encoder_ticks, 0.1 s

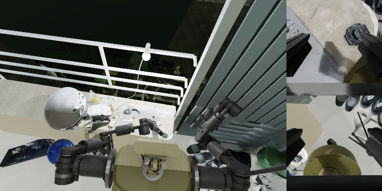R joints -54 95 119 -110 -33 140 -5, 399 -413 222, -5 1 -100, -66 -75 2, 78. L joints -114 -106 163 -76 -13 72 -23, 399 -80 65, 20 -41 -89, -81 -58 9, 65. Camera -98 42 1356, 54 3 -84, 9 -100 2
1436,3131,3398,793,1675,3636,1989,78,749,838,3908,1182,1894,2863,1787,65

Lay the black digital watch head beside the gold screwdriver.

1435,3135,3396,791,1674,3636,1993,78,744,818,3905,1225,1846,2817,1972,67
